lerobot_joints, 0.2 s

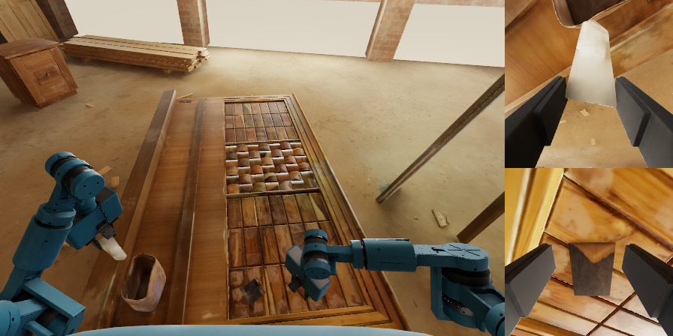R joints 145 -82 -7 84 57 -78 136, 378 -165 59, -2 -2 -100, 82 58 -3, 58. L joints -114 -83 118 -118 -14 137 83, 433 428 265, 3 14 -99, -90 44 3, 41. Torso joints 29. Base. Camera 60 1 891, 74 0 -68, 0 -100 1
{"right_j1.pos": 145.1, "right_j2.pos": -81.9, "right_j3.pos": -6.5, "right_j4.pos": 83.9, "right_j5.pos": 57.0, "right_j6.pos": -78.0, "right_j7.pos": 136.5, "right_grip.pos": 80, "left_j1.pos": -114.0, "left_j2.pos": -82.6, "left_j3.pos": 117.6, "left_j4.pos": -117.7, "left_j5.pos": -13.6, "left_j6.pos": 137.1, "left_j7.pos": 83.2, "left_grip.pos": 57, "t1.pos": 29.0, "forward.pos": 0.0, "left.pos": 0.0, "turn_left.pos": 0.0}

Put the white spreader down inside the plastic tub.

{"right_j1.pos": 145.1, "right_j2.pos": -81.9, "right_j3.pos": -6.5, "right_j4.pos": 83.9, "right_j5.pos": 57.0, "right_j6.pos": -78.0, "right_j7.pos": 136.5, "right_grip.pos": 78, "left_j1.pos": -112.1, "left_j2.pos": -88.2, "left_j3.pos": 116.6, "left_j4.pos": -117.7, "left_j5.pos": -3.2, "left_j6.pos": 137.5, "left_j7.pos": 85.3, "left_grip.pos": 49, "t1.pos": 29.0, "forward.pos": 0.0, "left.pos": 0.0, "turn_left.pos": 0.0}
